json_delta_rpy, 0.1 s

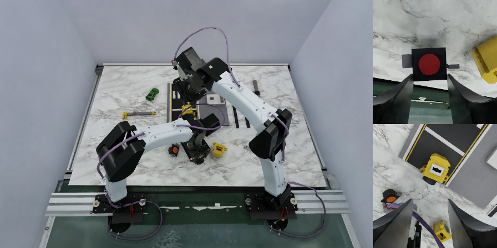R 365 21 202, 41 28 -87, 57 -82 0, 44. L 170 -20 53, 5 -7 -100, 48 -87 9, 43. Camera -108 40 840, 49 -1 -87, -1 -100 0

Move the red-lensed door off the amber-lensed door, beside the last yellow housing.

{"right": {"grip": 0.53}, "left": {"grip": 0.00}}
